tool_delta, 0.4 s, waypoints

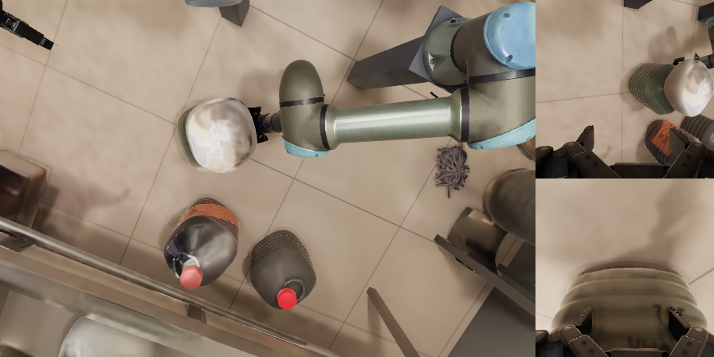R -19 1413 -97, -55 83 -12, 23 0 -97, 87. L -523 894 150, 29 89 -34, 83 -42 -38, 87. Camera 1531, 4 97 -22, 100 -5 0

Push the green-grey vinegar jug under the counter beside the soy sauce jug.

R497501499499499499501 L500500500500500500501
